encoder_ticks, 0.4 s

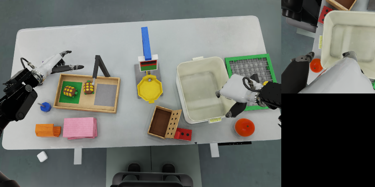R joints 122 -62 -51 105 -91 12 14, 341 -262 132, -18 9 -98, 95 28 -15, 60, tips 41 84 228, 50 164 224, 11 109 168, -6 123 161, -22 138 155. L joints -60 44 -1 -55 50 -7 -4, 526 308 52, 23 -70 -67, 77 56 -32, 94, tips -70 60 227, -75 178 213, -16 105 170, 1 120 164, 17 134 159. Camera 160 -10 869, 29 5 -96, 1 -100 -5
3437,1344,1468,3246,1014,2181,2211,60,41,84,228,50,164,224,11,109,168,-6,123,161,-22,138,155,1360,2553,2032,1421,2619,1966,1997,94,-70,60,227,-75,178,213,-16,105,170,1,120,164,17,134,159

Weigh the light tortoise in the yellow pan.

3437,1344,1468,3246,1014,2181,2211,60,41,83,228,50,164,224,11,109,168,-6,123,161,-22,138,155,1327,2647,2202,1317,2815,2031,1971,94,-70,60,227,-75,178,213,-16,105,170,1,120,164,17,134,159
